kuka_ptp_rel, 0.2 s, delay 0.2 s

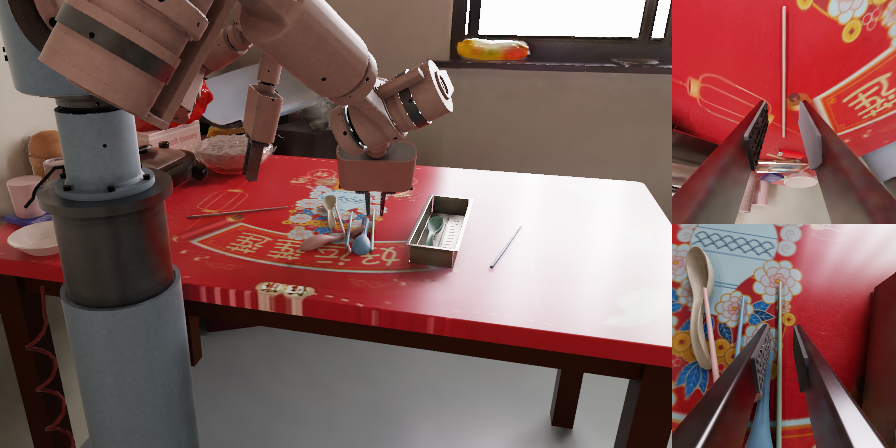R joints -35 110 42 -35 38 56 -17, 542 123 39, 30 45 -84, 84 -55 0, 21. L joints -129 -73 143 -111 -59 124 -62, 339 322 95, -23 6 -97, -20 -98 -1, 29. Camera -105 -867 493, 45 81 -38, 87 -49 0

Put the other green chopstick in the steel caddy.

R: PTP_REL {A1 -0.04, A2 -0.13, A3 0.44, A4 0.56, A5 0.22, A6 -0.48, A7 -0.78}
R: GRIP(21.0)
L: GRIP(29.6)
